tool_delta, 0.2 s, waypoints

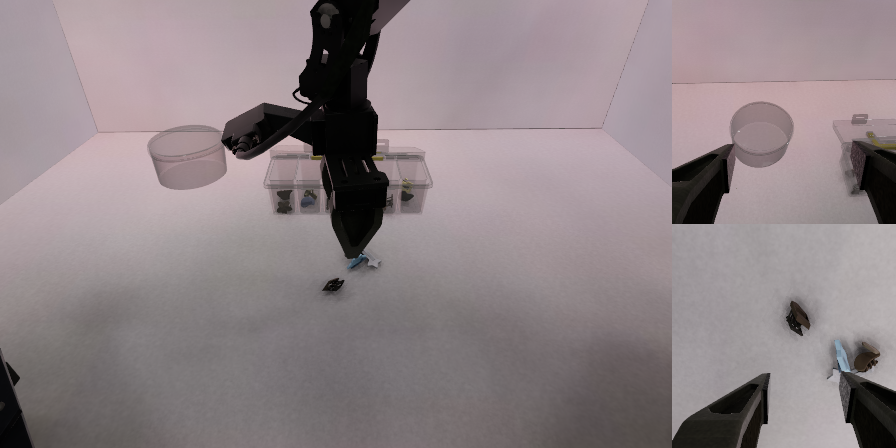R 12 252 338, 1 100 0, -14 0 99, 39. L -254 1 373, 13 42 90, 99 -10 -10, 69. Camera 337, -1 59 81, 100 1 0

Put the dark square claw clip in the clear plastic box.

R506499511500500506501 L500500500500500500500
